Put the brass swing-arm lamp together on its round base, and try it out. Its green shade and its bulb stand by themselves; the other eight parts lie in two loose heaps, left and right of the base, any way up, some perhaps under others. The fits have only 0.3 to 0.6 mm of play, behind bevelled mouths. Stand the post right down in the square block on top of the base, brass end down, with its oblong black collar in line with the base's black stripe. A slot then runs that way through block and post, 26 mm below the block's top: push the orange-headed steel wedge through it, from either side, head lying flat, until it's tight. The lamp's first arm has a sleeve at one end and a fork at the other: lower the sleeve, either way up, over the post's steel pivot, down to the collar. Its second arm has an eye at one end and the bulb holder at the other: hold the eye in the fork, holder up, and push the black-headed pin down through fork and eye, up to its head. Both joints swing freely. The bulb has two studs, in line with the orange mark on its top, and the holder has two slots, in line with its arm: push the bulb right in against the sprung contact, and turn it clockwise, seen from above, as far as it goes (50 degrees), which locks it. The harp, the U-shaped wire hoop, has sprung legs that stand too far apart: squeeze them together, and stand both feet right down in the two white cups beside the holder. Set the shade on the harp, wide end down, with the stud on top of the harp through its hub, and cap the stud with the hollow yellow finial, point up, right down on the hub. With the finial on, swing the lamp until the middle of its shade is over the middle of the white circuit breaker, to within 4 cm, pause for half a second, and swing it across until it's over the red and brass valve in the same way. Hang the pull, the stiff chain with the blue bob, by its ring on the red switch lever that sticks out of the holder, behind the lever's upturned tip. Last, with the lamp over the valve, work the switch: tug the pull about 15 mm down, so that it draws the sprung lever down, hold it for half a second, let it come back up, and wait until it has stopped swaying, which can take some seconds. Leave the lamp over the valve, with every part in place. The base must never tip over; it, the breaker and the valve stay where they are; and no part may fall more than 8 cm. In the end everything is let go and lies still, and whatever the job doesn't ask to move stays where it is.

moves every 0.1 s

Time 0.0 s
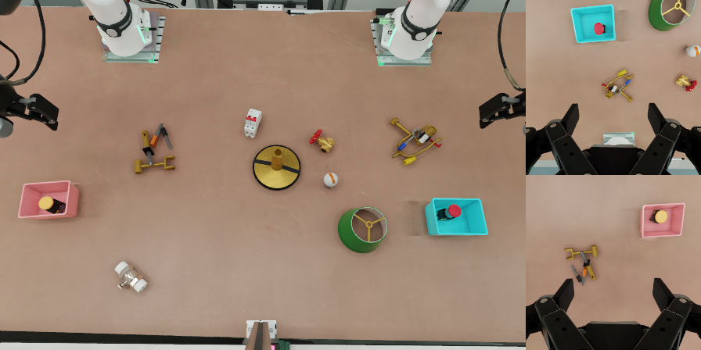C570 R383657332496600501400496498088e375589450 L628657332506600506401505509088e634589447

R502508502500499499487 L500507503500496501489
R503515504501499498487 L500515507499492501489
R506531507502497496475 L500529513498483503479
R510543509503495494487 L500539519497476504489
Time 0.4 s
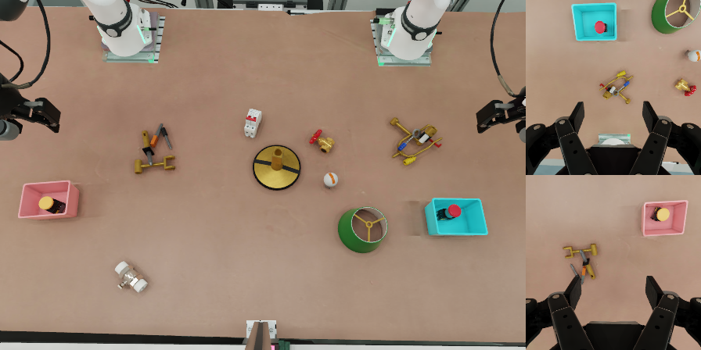C570 R383661333497600503400497496069e375589449 L628662332505600507400505501072e635588447

R514561513504492490475 L501545527497468507479
R516575517506490486487 L503546534497463508489
R516584519507488483474 L504543536497459508479
R514587520507486481487 L505541537497458508489
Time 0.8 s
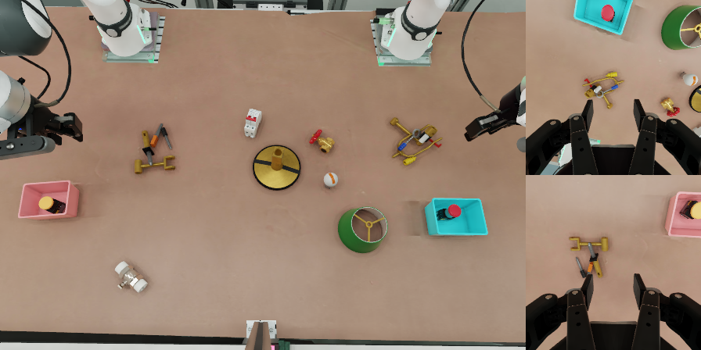C570 R388683338508599510401509486043e374590447 L629678338497600506406499465051e635587452

R515587520507486479475 L504538535498458509479
R516586519506485478487 L503536534499458509489
R519584519505486477487 L503534532500458509490
R521583518504486477500 L502533530501458509500
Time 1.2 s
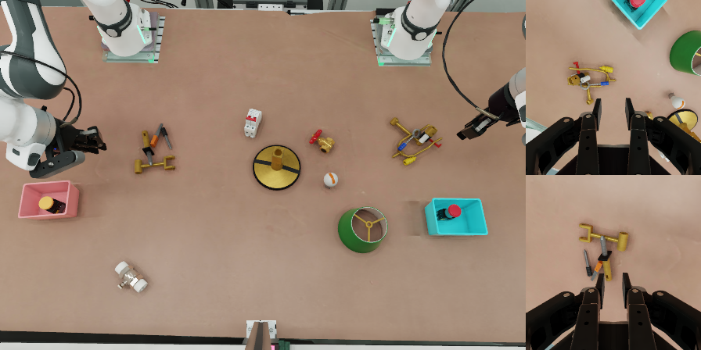C570 R392710344526594521409531473023e373594438 L630690346488599503429494430034e636586458

R522576517503489480500 L502532528502458510500
R523568516502491483500 L502531526502458510500
R523556513501494488500 L502530525503458510500
R522545511500496490500 L502530524504458510500
